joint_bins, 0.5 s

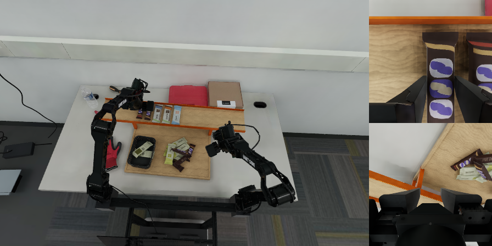R joints 22 80 37 -17 1 -7, 289 -222 241, 46 17 -87, -47 88 -8, 38. L joints -10 137 104 -42 -2 -8, 510 250 192, 29 -3 -96, -3 -100 2, 28. Camera -164 -39 1213, 51 1 -86, 7 -100 3

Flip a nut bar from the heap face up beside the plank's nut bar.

174 158 112 192 146 114 115 128 128 126 132 128 128 129
